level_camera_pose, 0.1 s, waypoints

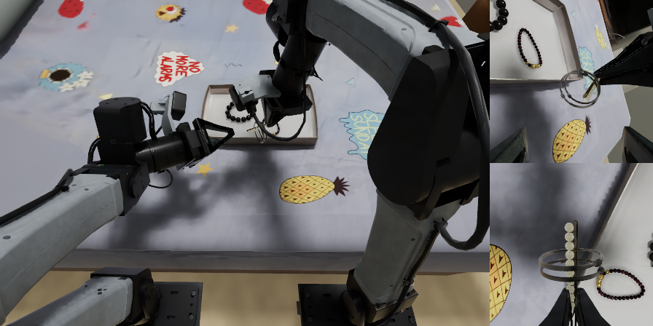R 53 418 341, -24 97 -10, -39 0 92, 6. L -50 418 295, 80 33 50, 49 -84 -22, 64. Camera 564, 0 87 50, 100 0 0
R513605335476597490461500592006 L487604324580533550549416478064

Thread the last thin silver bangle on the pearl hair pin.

R509606337474596494477499597001 L480606315579535551549414483064
